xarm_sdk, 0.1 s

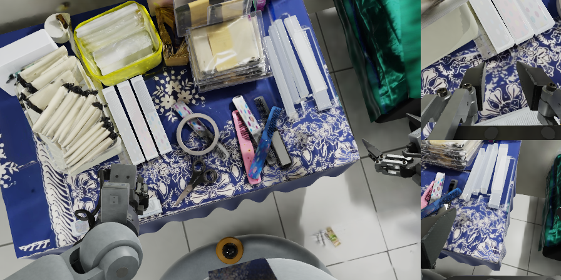R 290 -333 190, 76 23 -61, 27 -96 -2, 98. L 331 165 69, 52 -10 -85, -28 -96 -6, 35. Camera 157 37 1153, 19 -5 -98, -24 -97 0
right.set_servo_cartesian([289.6, -332.9, 189.8, -177.8, -52.4, 13.9])
right.set_gripper_position(850)
left.set_servo_cartesian([331.0, 165.4, 68.7, -175.8, -32.1, -18.7])
left.set_gripper_position(301)

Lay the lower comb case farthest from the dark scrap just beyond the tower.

left.set_servo_cartesian([349.1, 157.2, 56.7, -175.3, -31.9, -9.5])
left.set_gripper_position(303)
